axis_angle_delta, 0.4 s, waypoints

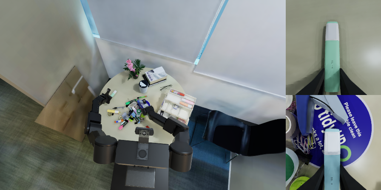R 442 -5 14, 31 14 -94, 44 -90 1, 23. L 555 358 16, 57 -29 -77, -45 -89 0, 22. Camera -102 0 1388, 46 3 -89, 8 -100 1

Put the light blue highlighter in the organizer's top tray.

right position: 0.9 -0.9 7.3; rotation: -0.23 -0.31 0.92 4.5; gripper: 0.0
left position: 0.0 0.0 0.0; gripper: 0.0
